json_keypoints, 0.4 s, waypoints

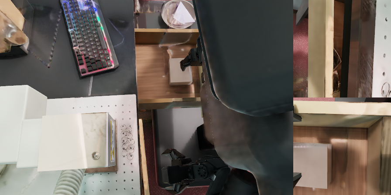R -37 -262 -104, 6 0 -100, 100 1 6, 84. L 126 151 -97, 62 3 -78, 5 -100 0, 107. Camera 184 101 686, -2 -29 -96, -100 5 0
{"right": {"points": [-43.7, -262.5, 15.9, -88.6, -262.5, -106.8, 14.9, -261.3, -101.0]}, "left": {"points": [52.1, 147.2, -2.7, 129.4, 87.7, -97.1, 123.5, 214.2, -96.7]}}

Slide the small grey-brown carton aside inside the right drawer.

{"right": {"points": [-48.3, -240.6, 13.1, -95.2, -241.3, -109.3, 10.2, -238.4, -104.2]}, "left": {"points": [51.9, 147.3, -2.8, 129.2, 87.8, -97.0, 123.4, 214.3, -96.6]}}
